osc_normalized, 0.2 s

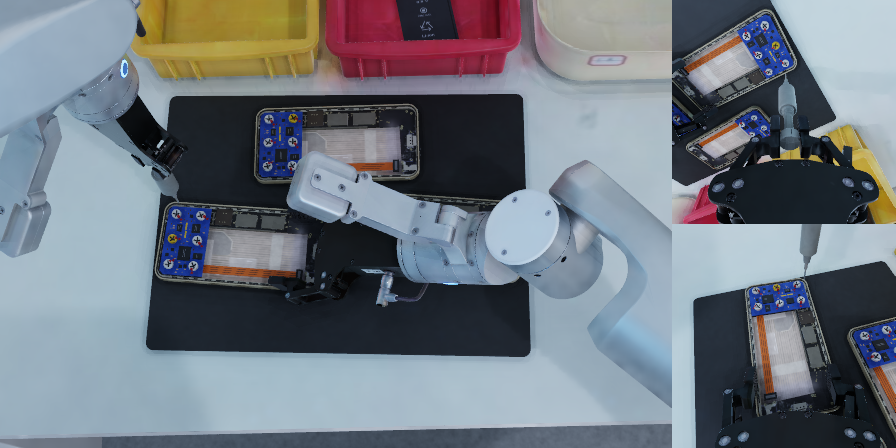R 410 115 30, 17 82 -56, 98 -20 0, 63. L 457 228 128, 2 -1 -100, 53 85 0, 14. Camera 154 -1 861, 32 9 -94, 4 -100 -8

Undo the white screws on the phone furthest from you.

[0.002, 0.001, 0.001, 0.000, 0.000, 0.000, -0.77, -0.006, 0.004, -0.001, -0.002, 0.005, 0.002, 1.00]
